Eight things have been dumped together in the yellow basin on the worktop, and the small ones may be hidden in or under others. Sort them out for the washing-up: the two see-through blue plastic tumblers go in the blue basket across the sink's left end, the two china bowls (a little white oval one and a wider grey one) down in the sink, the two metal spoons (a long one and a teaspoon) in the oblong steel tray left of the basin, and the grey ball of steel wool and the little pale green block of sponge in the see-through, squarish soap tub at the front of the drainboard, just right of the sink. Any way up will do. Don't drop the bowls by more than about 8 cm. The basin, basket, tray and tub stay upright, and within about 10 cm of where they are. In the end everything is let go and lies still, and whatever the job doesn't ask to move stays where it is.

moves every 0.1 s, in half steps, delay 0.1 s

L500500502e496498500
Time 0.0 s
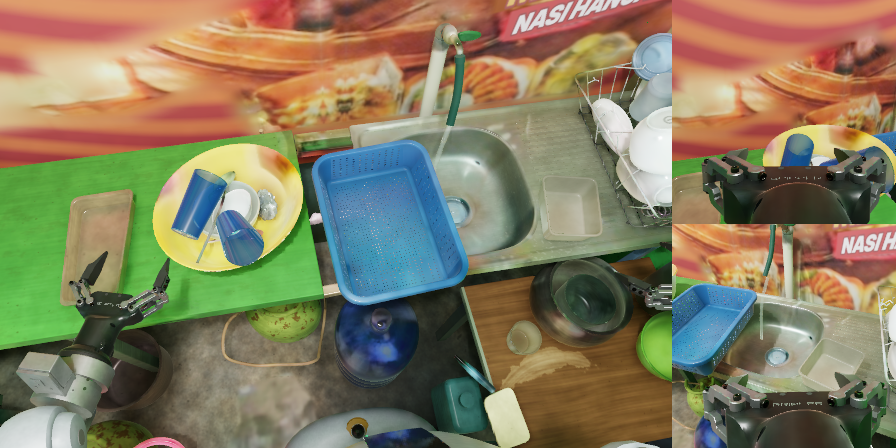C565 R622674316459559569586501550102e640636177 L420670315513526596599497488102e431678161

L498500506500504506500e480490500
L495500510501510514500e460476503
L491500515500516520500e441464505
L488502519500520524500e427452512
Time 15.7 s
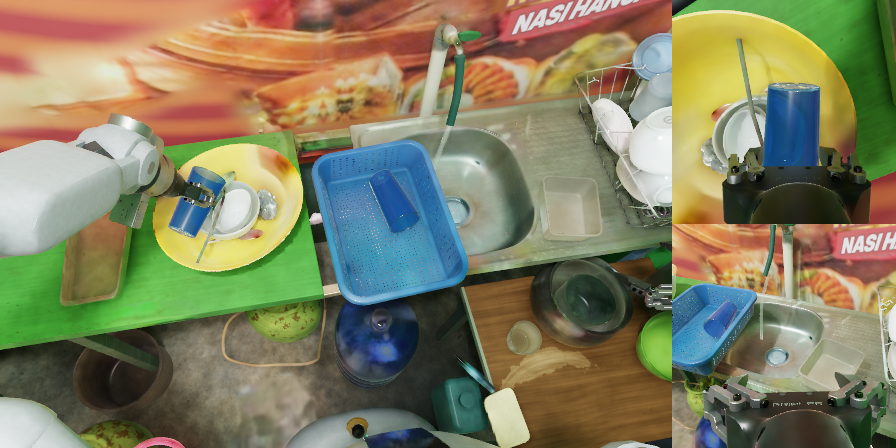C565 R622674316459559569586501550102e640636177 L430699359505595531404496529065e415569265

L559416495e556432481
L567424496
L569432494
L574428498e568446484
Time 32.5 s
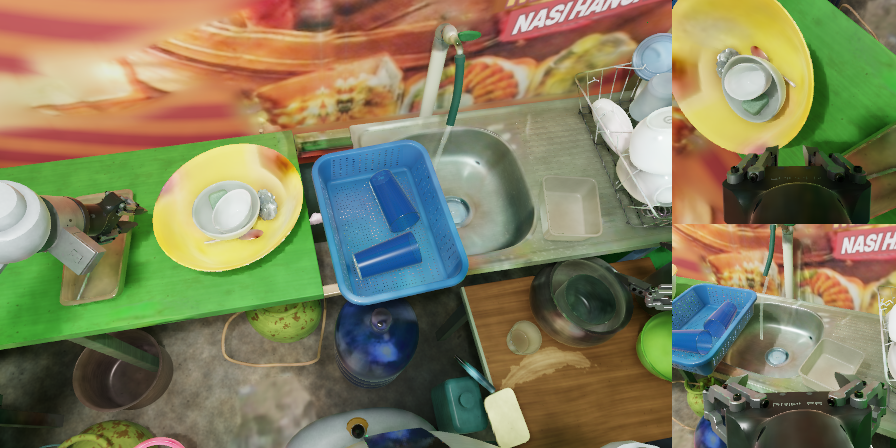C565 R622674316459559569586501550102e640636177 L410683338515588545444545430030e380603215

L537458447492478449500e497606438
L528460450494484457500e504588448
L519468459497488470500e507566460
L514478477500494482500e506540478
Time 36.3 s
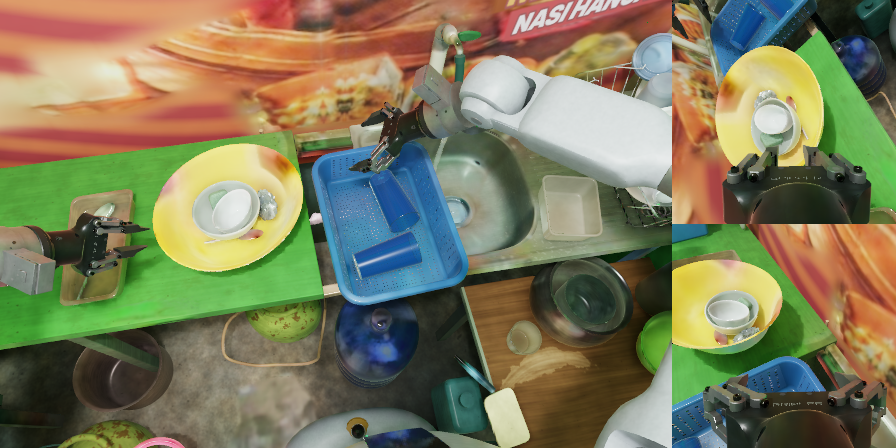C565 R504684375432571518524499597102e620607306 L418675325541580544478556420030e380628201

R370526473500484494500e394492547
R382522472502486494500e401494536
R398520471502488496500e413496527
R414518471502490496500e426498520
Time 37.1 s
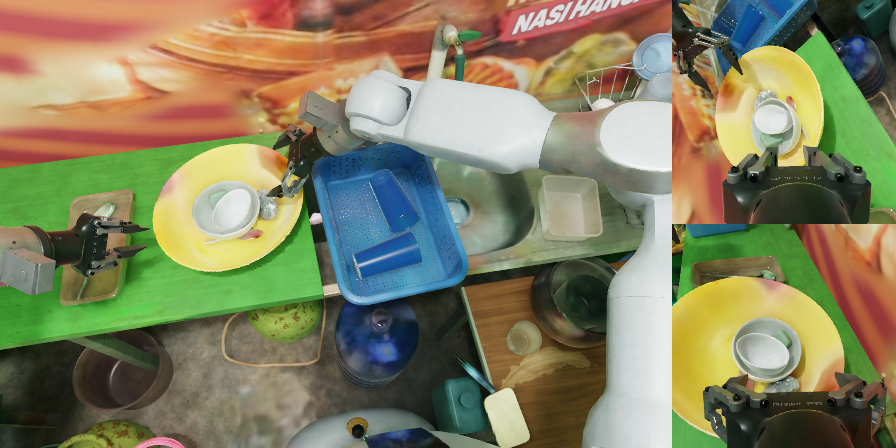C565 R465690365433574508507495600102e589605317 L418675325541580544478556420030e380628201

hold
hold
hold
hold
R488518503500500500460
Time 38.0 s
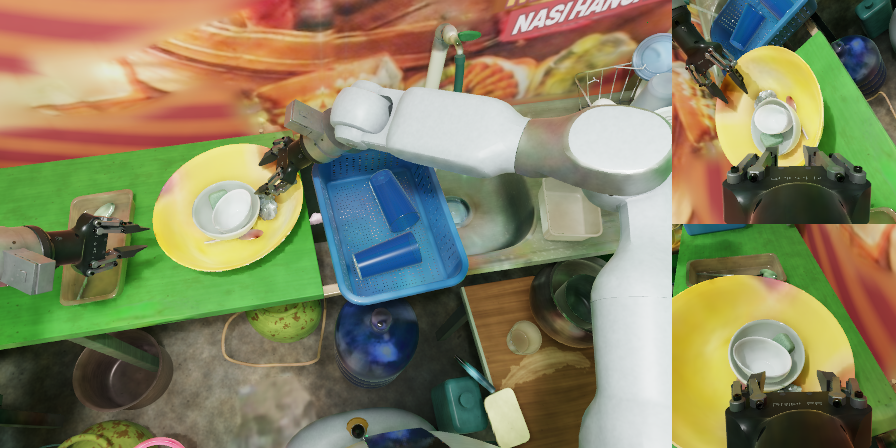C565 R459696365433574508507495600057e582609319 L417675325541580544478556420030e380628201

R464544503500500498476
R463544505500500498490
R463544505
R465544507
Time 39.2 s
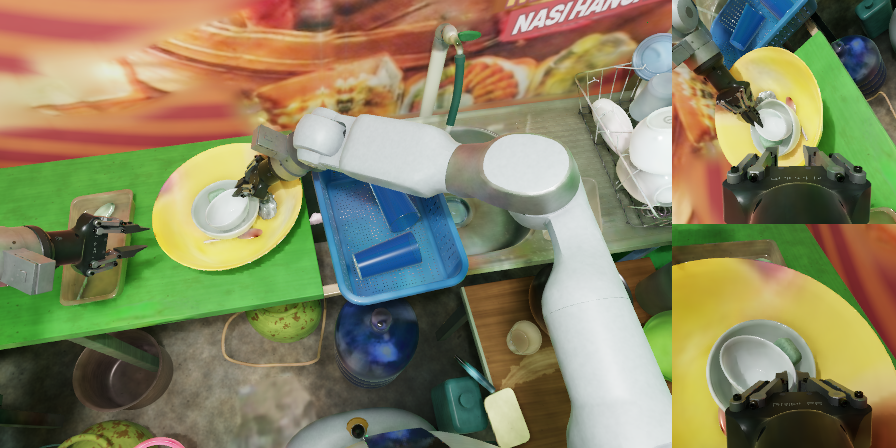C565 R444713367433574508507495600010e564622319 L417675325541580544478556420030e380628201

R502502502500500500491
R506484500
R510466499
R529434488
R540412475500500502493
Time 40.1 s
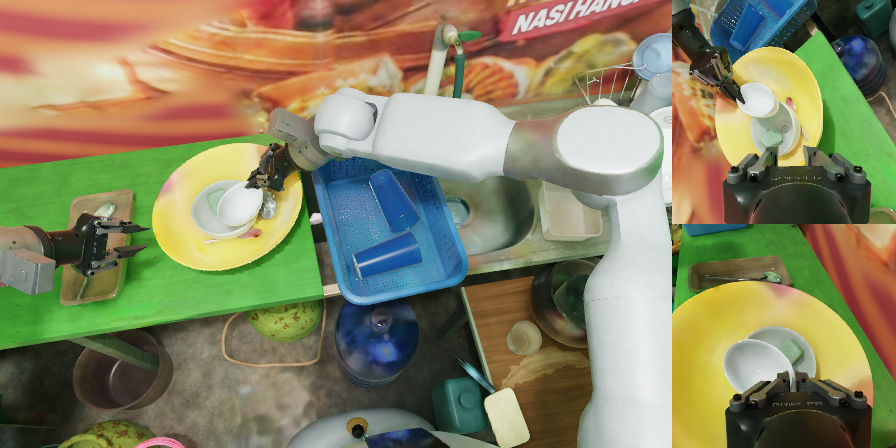C565 R456693360434575509508495600007e581607318 L417675325541580544478556420030e380628201

R531404440
R533404443e549416468
R517440461e524436478
R507476487
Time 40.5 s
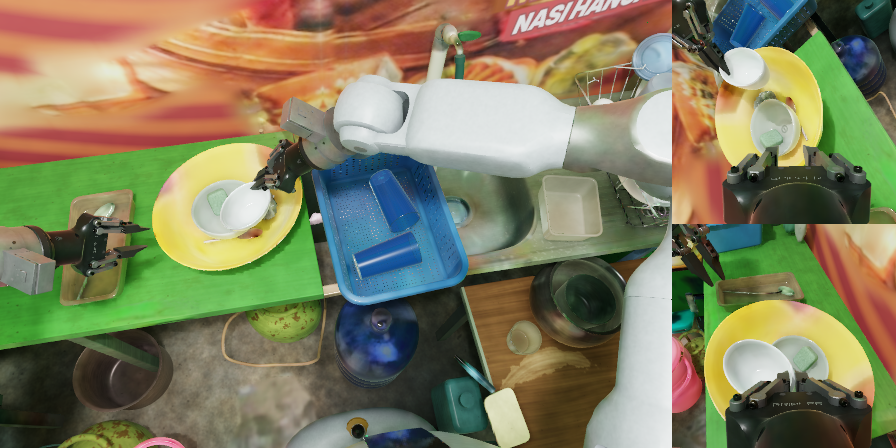C565 R462676350433574508508496600007e592596315 L417675325541580544478556420030e380628201

R502502496
R498498496
R498496496
R498496496
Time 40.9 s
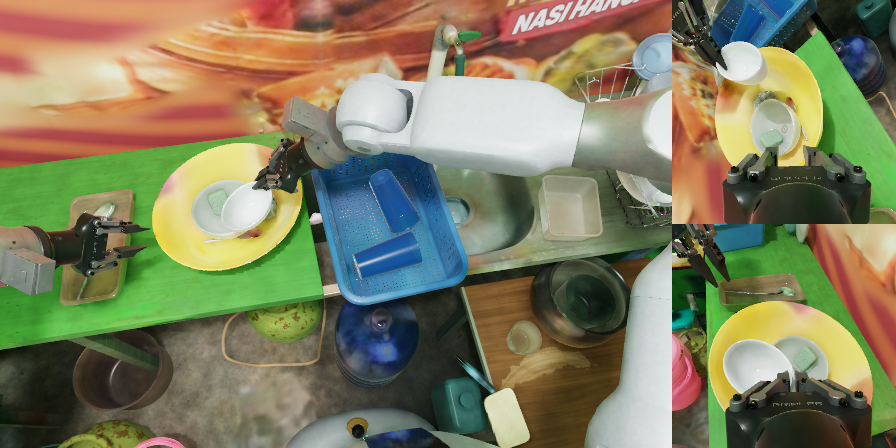C565 R463675349434574508507495600007e592593314 L417675325541580544478556420030e380628201

R498496498
R498496500
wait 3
R511498507e508500499
R544498528504500498494e529500492
R594500558508504495494e560500483
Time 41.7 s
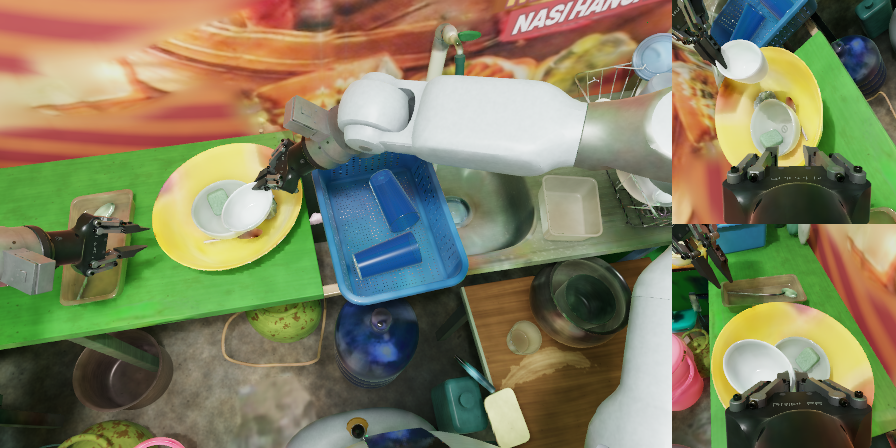C565 R464675350433574508507495600007e595592313 L417675325541580544478556420030e380628201

R642506576509508491494e589502471
R682510581507510487494e610506459
R716516576505514484494e623512444
R739522564505516484494e630516429
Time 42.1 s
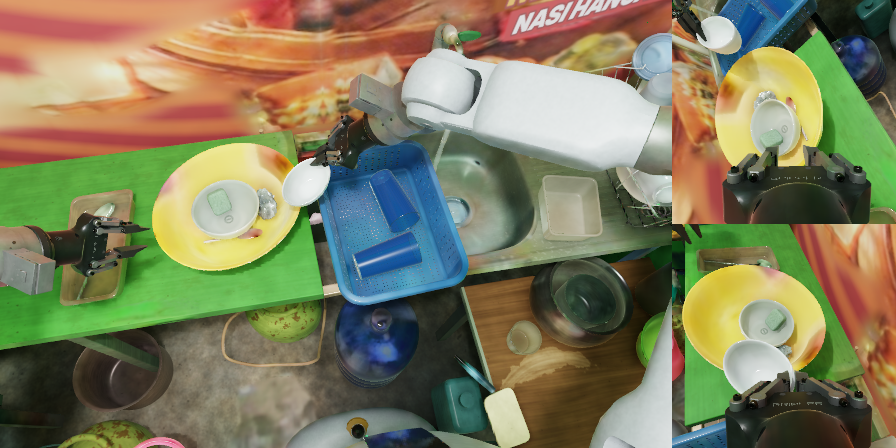C565 R494676364440578515510488599007e612593306 L417675325541580544478556420030e380628201

R755532541501516482494e630524414
R756540515498518482494e622530406
R745546492493518483494e609536401
R723550470491518483494e593540399
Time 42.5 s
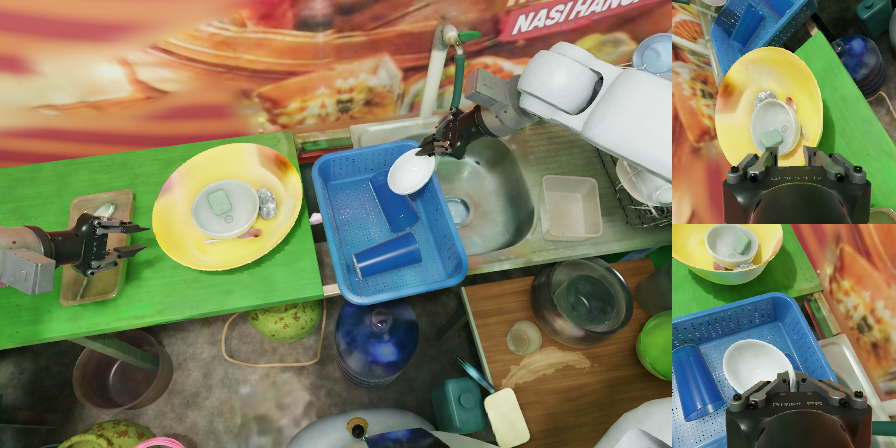C565 R545682371452585522519486597007e636598290 L417675325541580544478556420030e380628201

R694550460491518487494e576540406
R654544453491514489494e557536418
R614536457493510493494e539528437
R565522471494506496494e521516462
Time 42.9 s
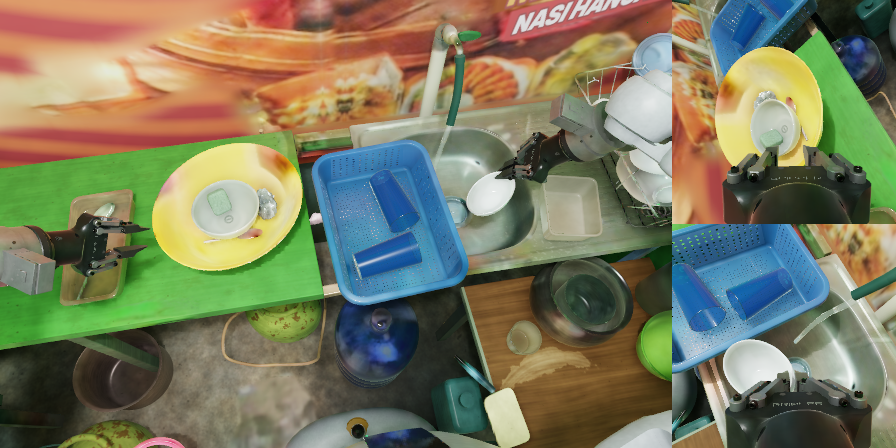C565 R582691363463590521528489595007e651605273 L417675325541580544478556420030e380628201

R525510488e507508485
R504502496
hold
hold
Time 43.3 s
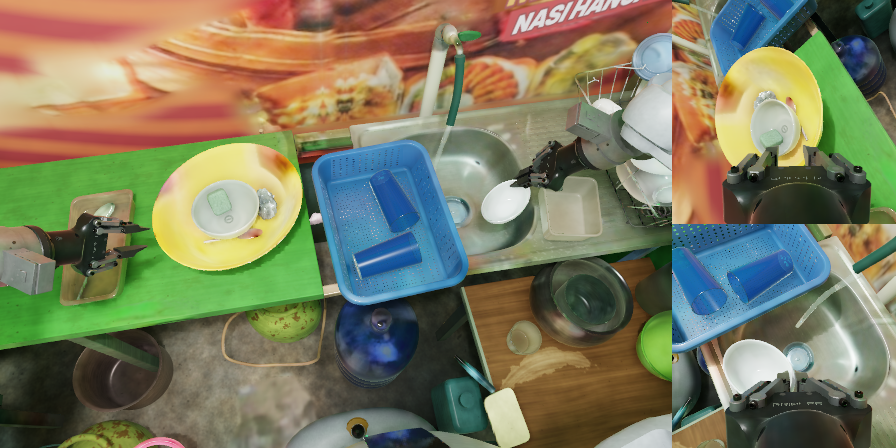C565 R587693361464591520529490595007e653607269 L417675325541580544478556420030e380628201

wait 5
R496514520
R493526540
R494532554
R495530556
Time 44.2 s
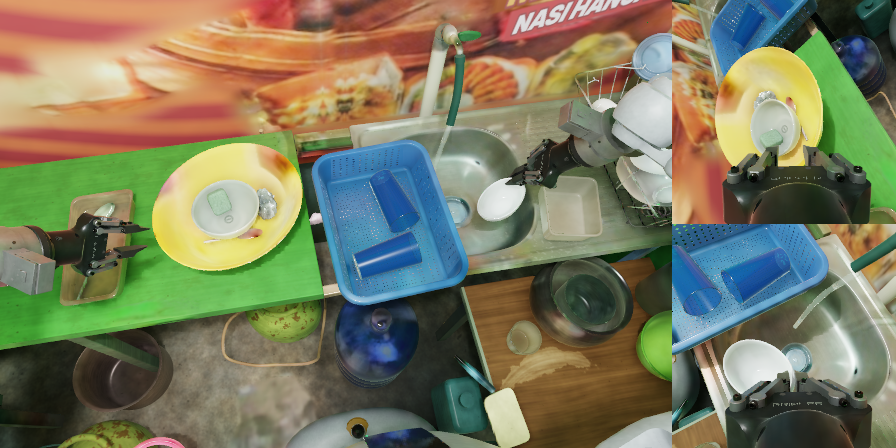C565 R586696365464591520529491595007e650607273 L417675325541580544478556420030e380628201

R498530554
R496530554
R495530556
R495530556e460496551
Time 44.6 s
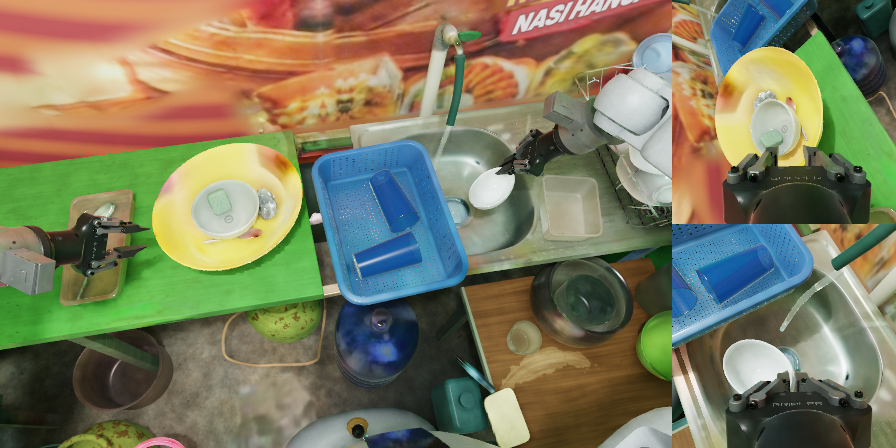C565 R585702375465591520529491595007e644607283 L417675325541580544478556420030e380628201

R495530556e460498549
R499532554
R499534554
R498532554
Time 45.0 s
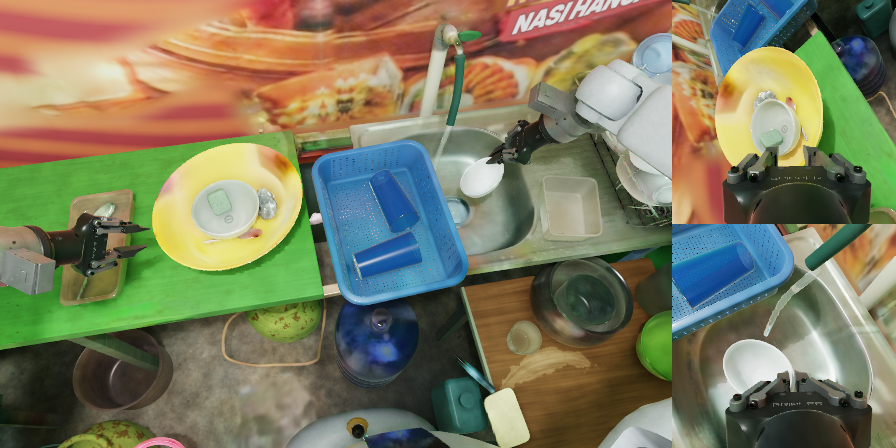C565 R583708385465591520529491595007e636608293 L417675325541580544478556420030e380628201

R496530554
R496530554
R495530556
R495530556
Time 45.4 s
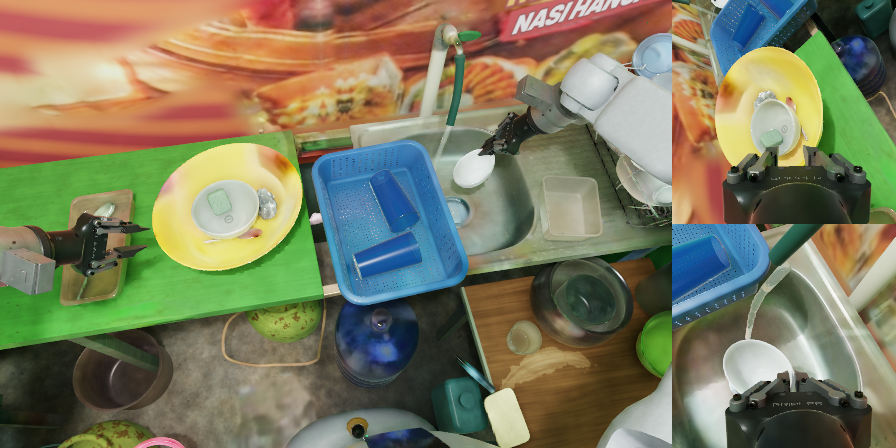C565 R581715395465591520529491595007e627612301 L417675325541580544478556420030e380628201

R496530554
R496534552
R498540546
R499546540
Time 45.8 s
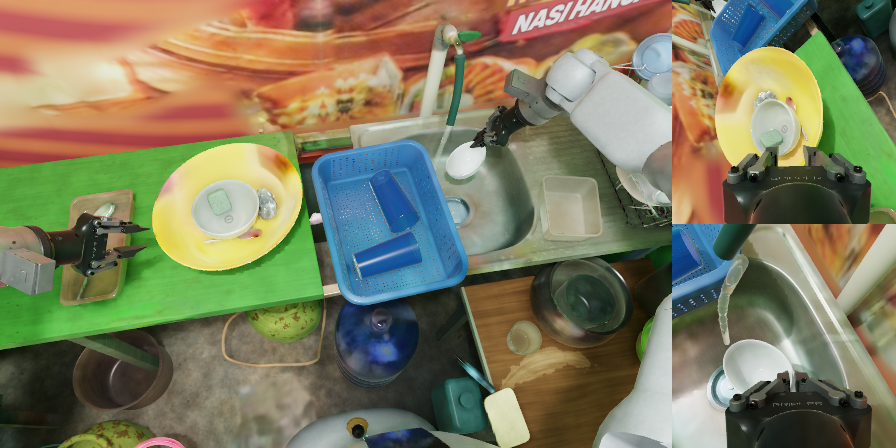C565 R580722405465591520529491595007e617620309 L417675325541580544478556420030e380628201

R501552530
R500554522
R503556512
R503558508
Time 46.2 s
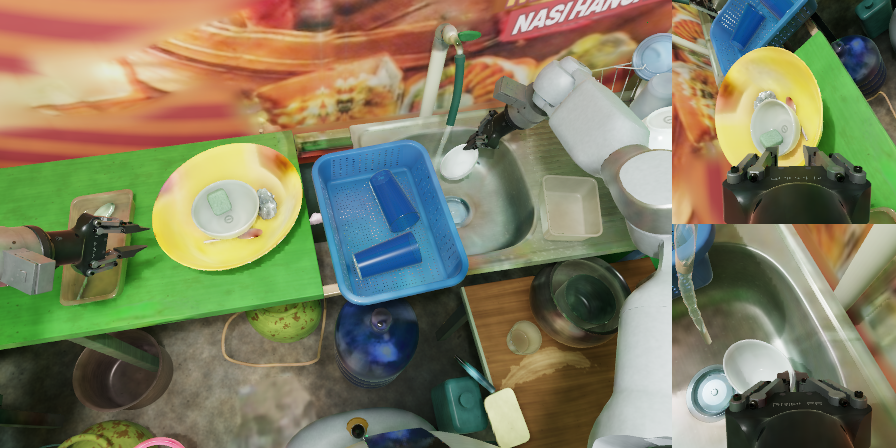C565 R579732410465591520529491595007e606630313 L417675325541580544478556420030e380628201

R504546504
R502534504
R502514504502502500524
R500504504502500500524
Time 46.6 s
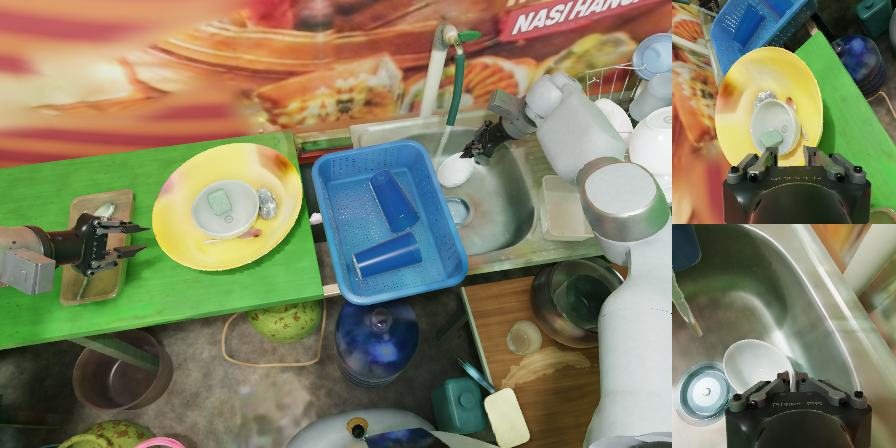C565 R579741410465592520529491595008e600638314 L417675325541580544478556420030e380628201

R500498504500500502520e492496503
R500496504500500502506
R510504501e498496502
R506500500
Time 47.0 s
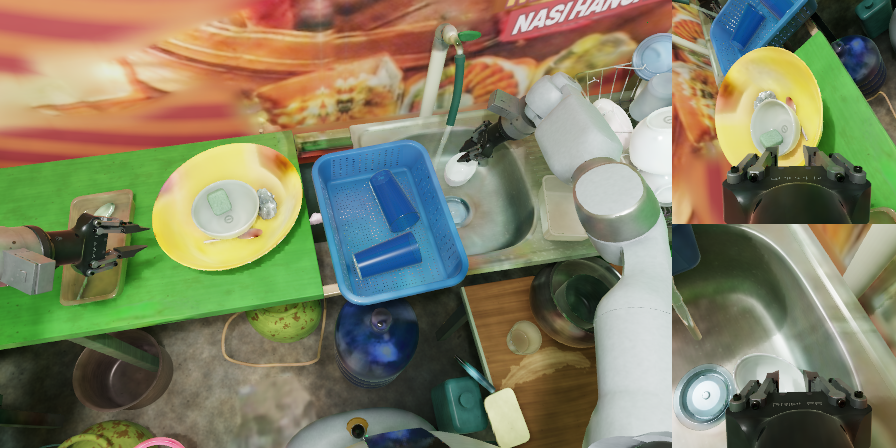C565 R579741410464591520529491595029e599638314 L417675325541580544478556420030e380628201

hold
hold
R506458495
R513416487
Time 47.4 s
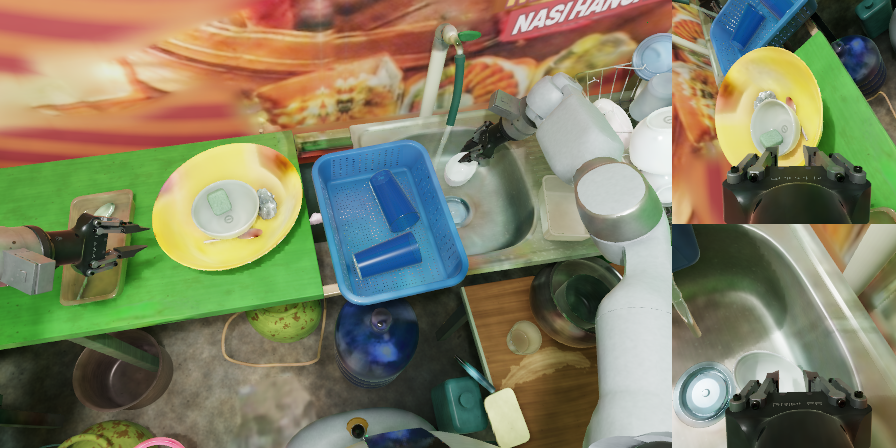C565 R579740410464591520530491595029e601635313 L417675325541580544478556420030e380628201

R515398465
R509412441
R501426420
R497426417
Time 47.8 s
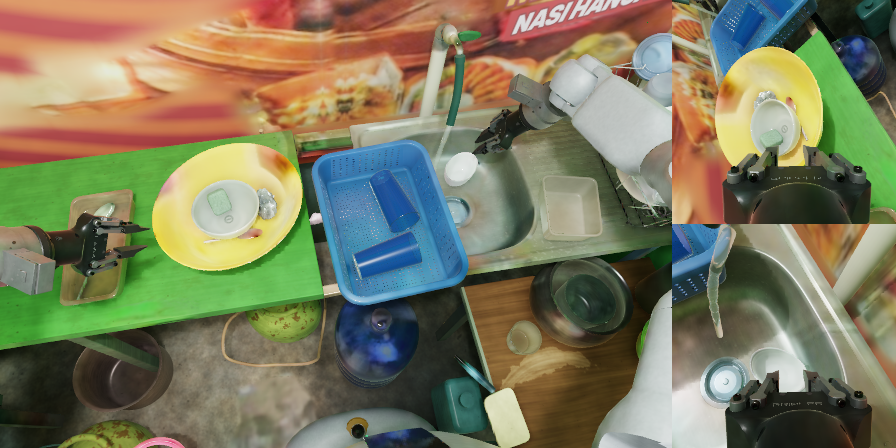C565 R583722403465591521530490595029e618617307 L417675325541580544478556420030e380628201

R483426418500498500507
R472424421500498500507
R458424422498496502505
R460426426
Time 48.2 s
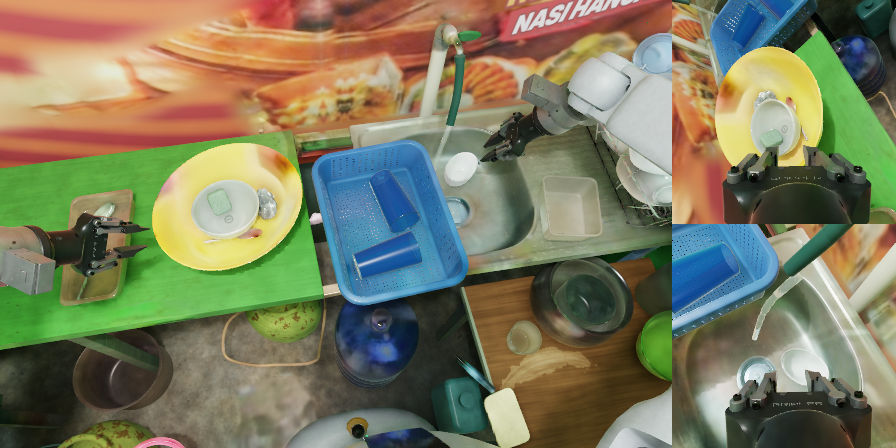C565 R581707388465591521530490595034e632604296 L417675325541580544478556420030e380628201

R460428428
R460428428
R474456456e515470469
R490486481e503480488
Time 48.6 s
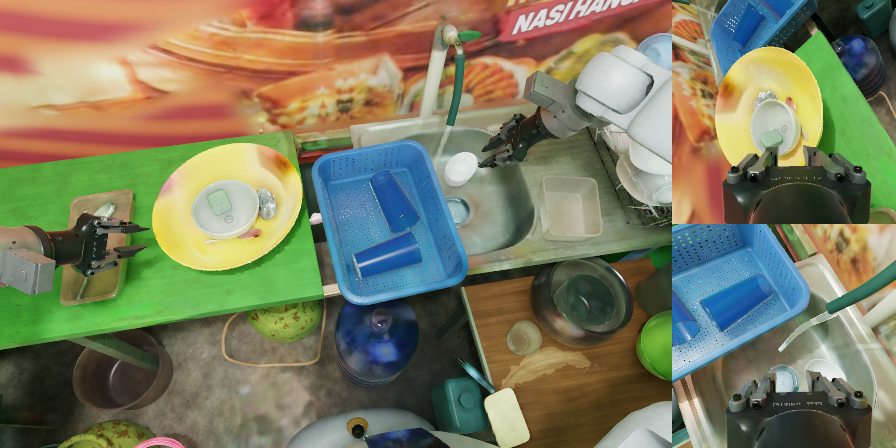C565 R574692376465591520530490595035e639597287 L417675325541580544478556420030e380628201

R502506494
R498504496
R498502496
R500504496
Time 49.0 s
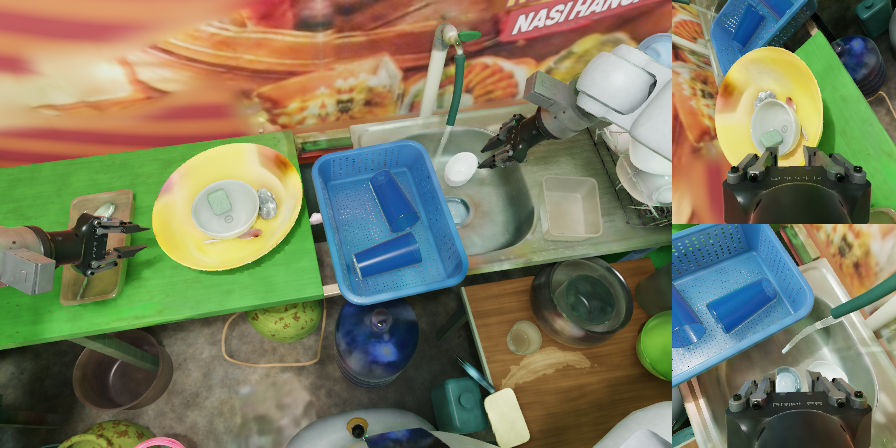C565 R573691375465591520529490595035e639595286 L417675325541580544478556420030e380628201

R500502498
hold
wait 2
R486498503502498500500e496500506
R447490510504488498500e476496526
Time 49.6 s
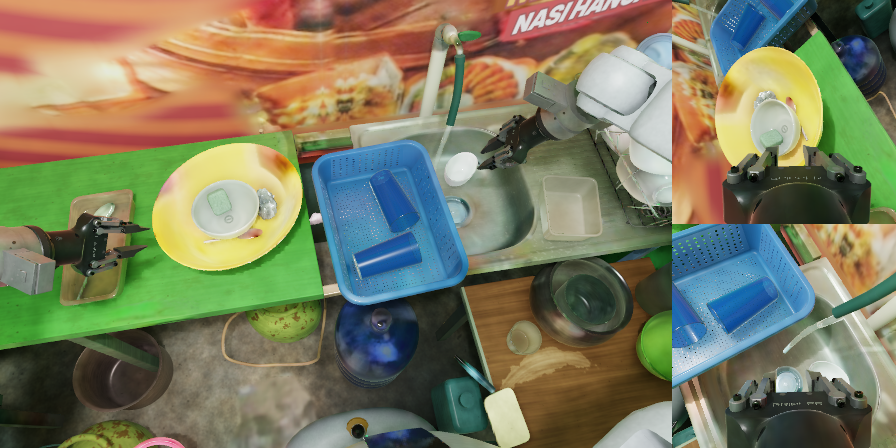C565 R573692375465591520529490595035e638595287 L417675325541580544478556420030e380628201

R387482513506472495500e447492554
R326476512510460495500e417492577
R278476495510452497500e394498588
R246482469508446501500e376508590
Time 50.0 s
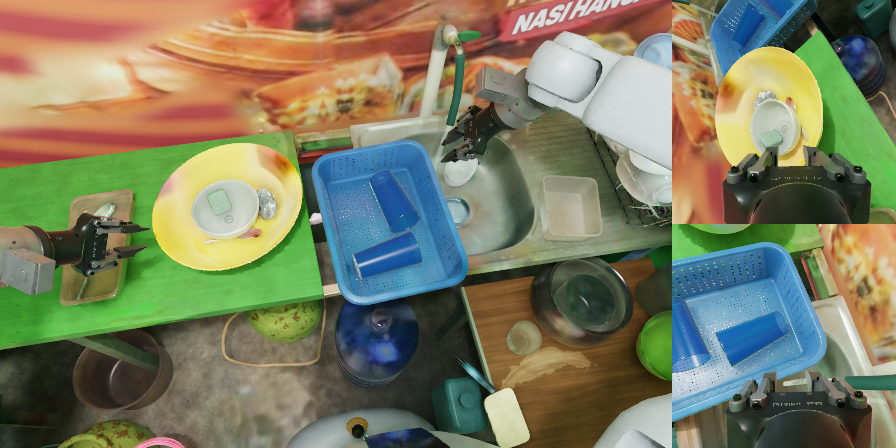C565 R548688377463591518509484598035e627594297 L417675325541580544478556420030e380628201

R224486437506442504500e364520585
R227492407505442508500e361532575
R243492384501448510500e367538559
R283492380499456512500e382538542
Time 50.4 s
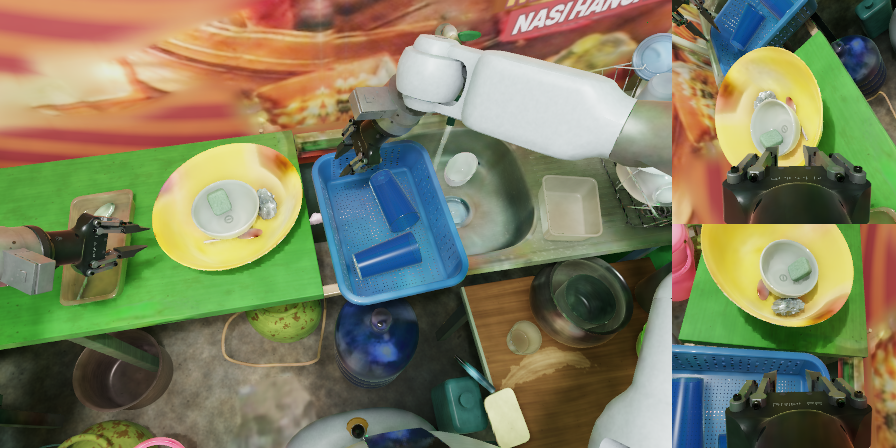C565 R496686363456589506471479593035e602597312 L417675325541580544478556420030e380628201

R334490396497466512500e407532526
R403492434497480508500e443522513
R462496475500492502500e475510506
R492498497
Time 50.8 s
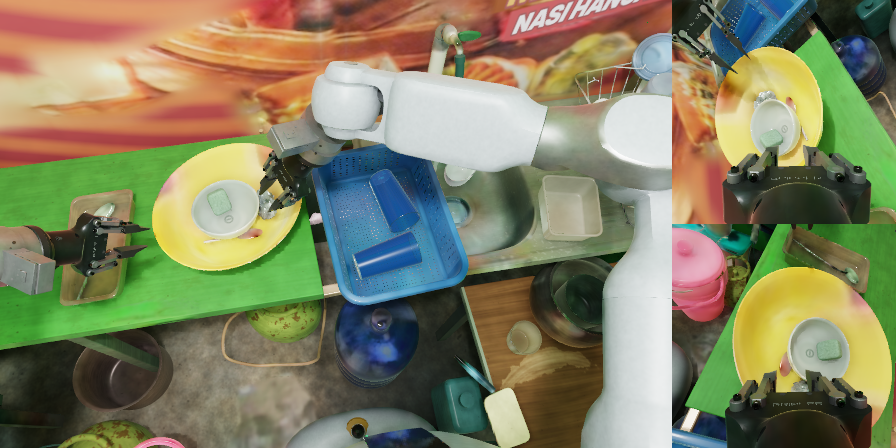C565 R467684346450587495454478586035e585602317 L417675325541580544478556420030e380628201

hold
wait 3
R488520499
R476542498
R470556496
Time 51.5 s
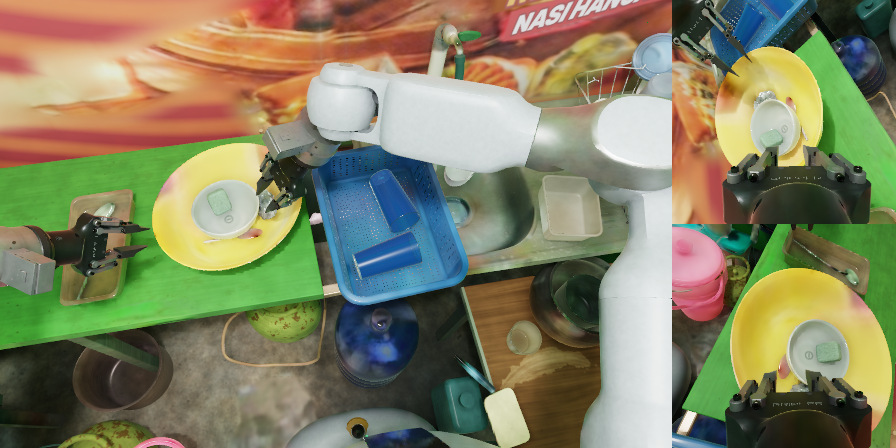C565 R465686346450587496454478586035e583604318 L417675325541580544478556420030e380628201

R472556498
R472554500
R472554500
R472556498
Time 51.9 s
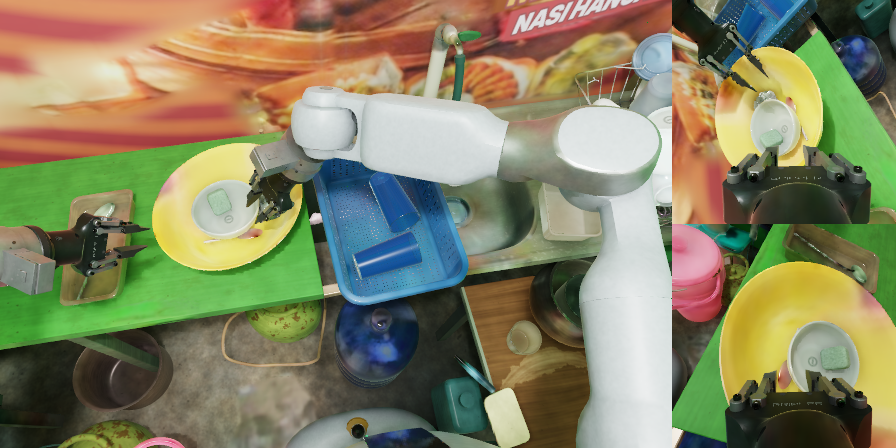C565 R459696345450587495453478586035e577610319 L417675325541580544478556420030e380628201

R472556498
R472556500
R474556500
R474556500
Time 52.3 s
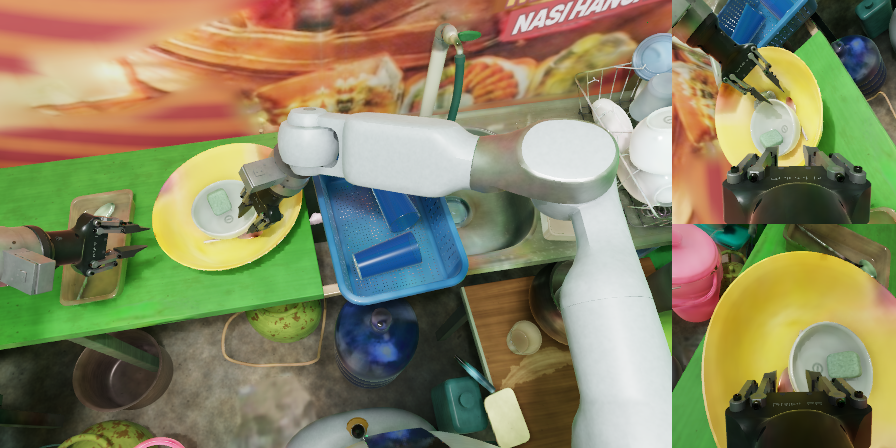C565 R453707345450587495453478586035e570616320 L417675325541580544478556420030e380628201

R472556500
R478544500
R484534501
R492518503500500500465
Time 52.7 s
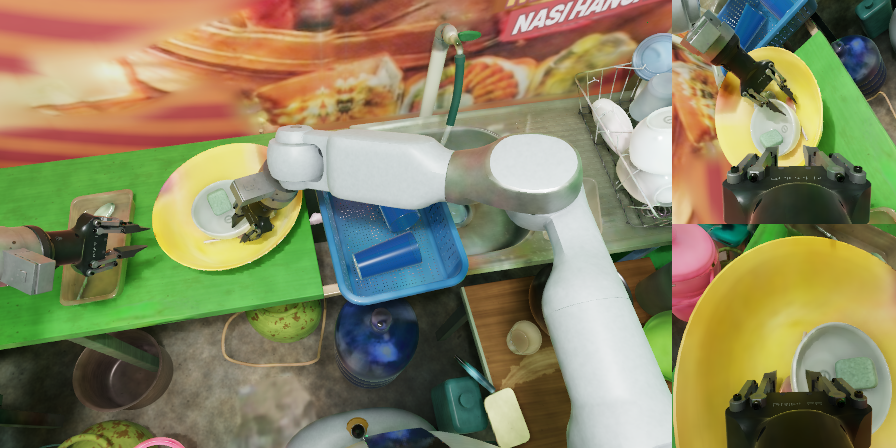C565 R448716344450587495453478586035e564622319 L417675325541580544478556420030e380628201

R498508502500500500465
R502502502500500500476
R502500502500500500494
R500500502500500500494
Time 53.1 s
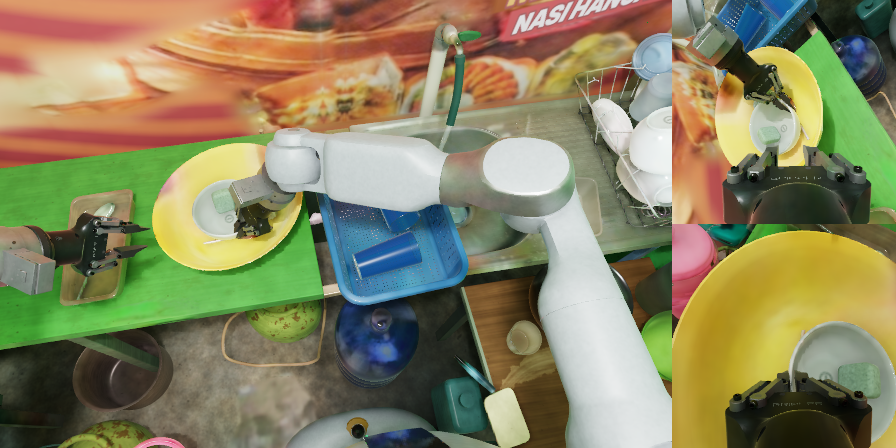C565 R447718344450587495453478586007e563623319 L417675325541580544478556420030e380628201

R500500502500500500494
R506476502
R510454501
R527422488
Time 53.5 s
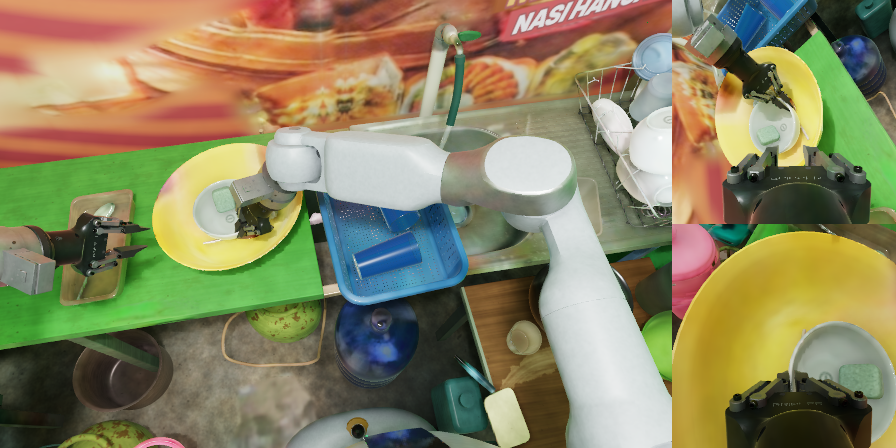C565 R449716344451587495453479586007e565621319 L417675325541580544478556420030e380628201

R541402471
R548398454e574424498
R547400444e571424492
R547406442
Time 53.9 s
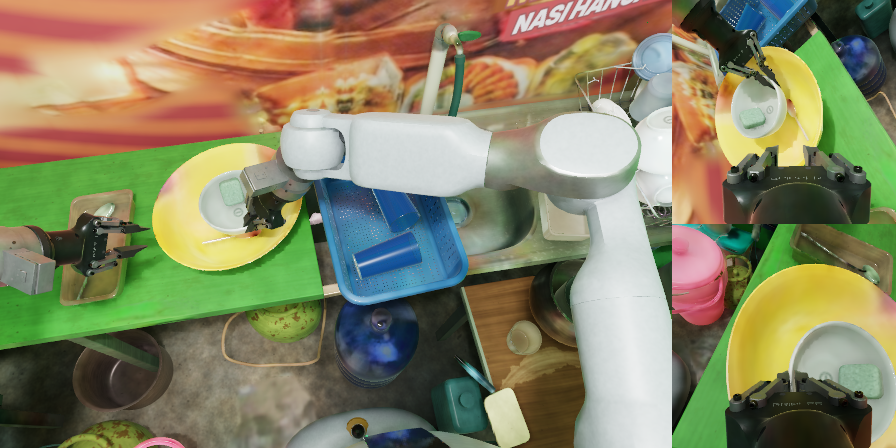C565 R457699338451587495454479586007e576610319 L417675325541580544478556420030e380628201

R547406442
R545402442
R547402442e563420469
R527438464e536440477
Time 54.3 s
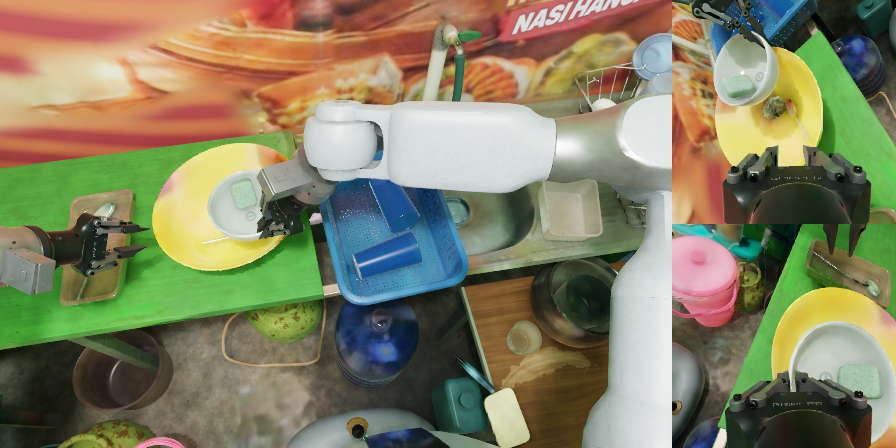C565 R467681327451587494454480586007e589599316 L417675325541580544478556420030e380628201

R511478493
hold
hold
hold
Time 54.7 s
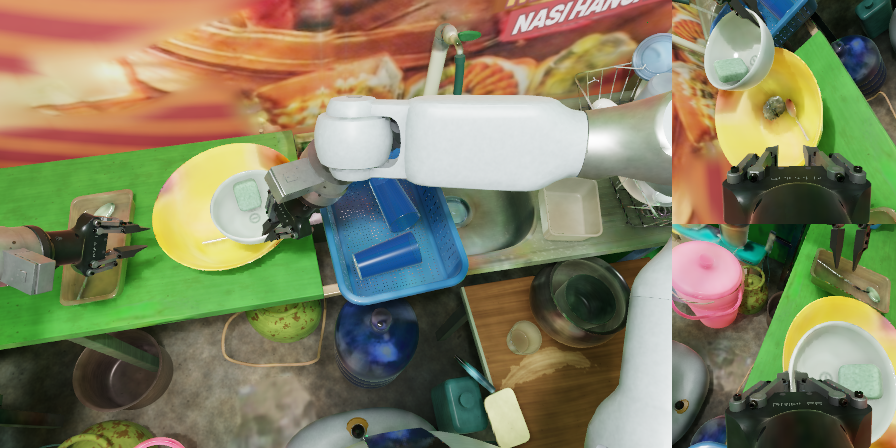C565 R470676324451587495453479586007e593592313 L417675325541580544478556420030e380628201

hold
R506500504502502500494e506496499
R527506518502508498494e515486491
R557514537503514492494e528470482
R590518558503522488494e540456473
R616518572503530488494e551446462
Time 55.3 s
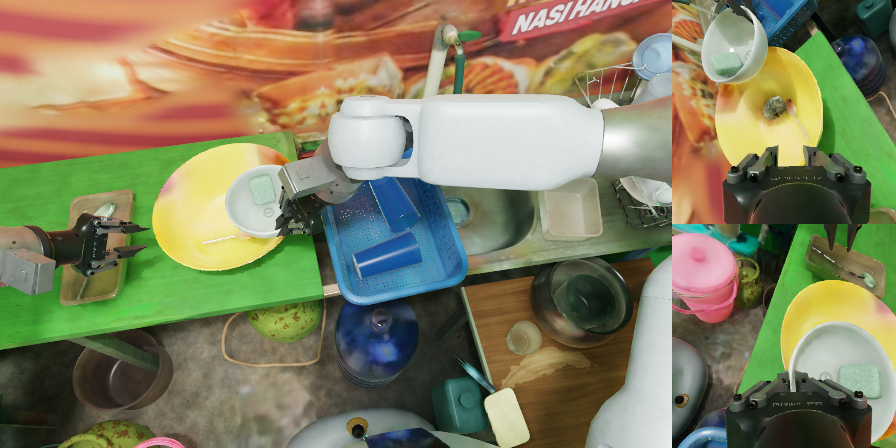C565 R477678329453588499459479589007e597589311 L417675325541580544478556420030e380628201

R642518580503538488494e562440449
R664516580503542488494e569440440
R681512573501548488494e574442430
R689506564501552492494e577448420
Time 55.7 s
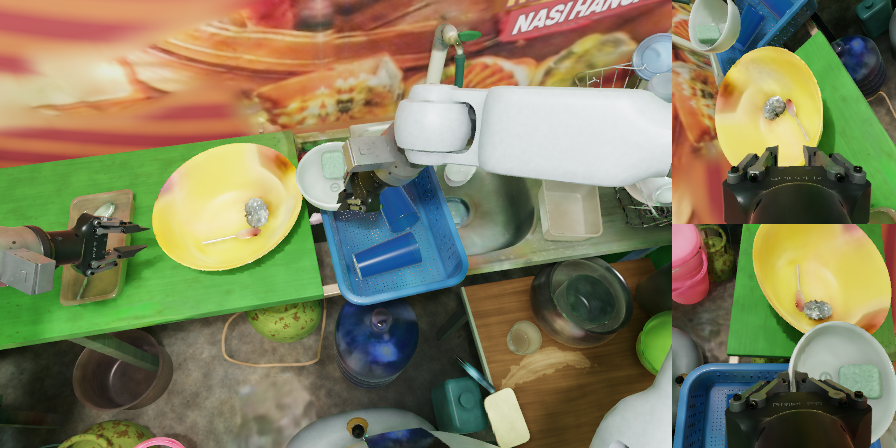C565 R506682344461591512483480597007e609578301 L417675325541580544478556420030e380628201

R692504550498556496494e577454414
R688504532496556500494e576464410
R677506515496556504494e574476410
R661510497495554508494e570486411
